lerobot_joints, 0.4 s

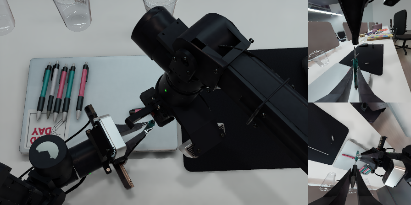R joints 43 114 121 -82 -5 -171, 305 3 185, 7 23 -97, -58 80 15, 13. L joints -28 106 23 81 34 15, 308 35 104, 48 -88 -4, -87 -46 -19, 9. Camera -3 4 849, 44 1 -90, -1 -100 -2
{"right_j1.pos": 42.9, "right_j2.pos": 114.4, "right_j3.pos": 121.4, "right_j4.pos": -82.4, "right_j5.pos": -5.3, "right_j6.pos": -171.1, "right_grip.pos": 14, "left_j1.pos": -27.9, "left_j2.pos": 106.0, "left_j3.pos": 23.1, "left_j4.pos": 80.7, "left_j5.pos": 34.1, "left_j6.pos": 14.9, "left_grip.pos": 11}

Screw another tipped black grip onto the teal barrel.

{"right_j1.pos": 43.2, "right_j2.pos": 114.0, "right_j3.pos": 116.1, "right_j4.pos": -77.1, "right_j5.pos": -5.2, "right_j6.pos": -170.8, "right_grip.pos": 0, "left_j1.pos": -27.9, "left_j2.pos": 106.0, "left_j3.pos": 23.1, "left_j4.pos": 80.7, "left_j5.pos": 34.1, "left_j6.pos": 14.9, "left_grip.pos": 0}
